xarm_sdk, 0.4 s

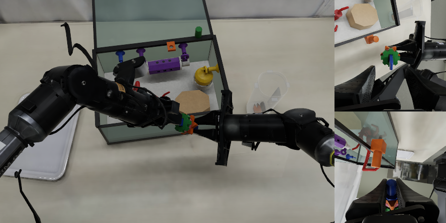R 249 -55 202, 21 86 -46, -97 15 -17, 14. L 241 12 276, 4 -62 -78, -21 -77 60, 52. Camera 3 4 852, 40 1 -92, -2 -100 -1
right.set_servo_cartesian([248.8, -55.2, 201.7, -159.4, 60.9, -80.7])
right.set_gripper_position(123)
left.set_servo_cartesian([240.8, 12.0, 275.8, 142.5, -9.6, -8.2])
left.set_gripper_position(444)

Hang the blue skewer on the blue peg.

right.set_servo_cartesian([250.4, -50.9, 202.0, -158.1, 58.9, -80.5])
right.set_gripper_position(0)
left.set_servo_cartesian([239.0, 27.2, 293.2, 143.6, -1.3, 7.1])
left.set_gripper_position(348)
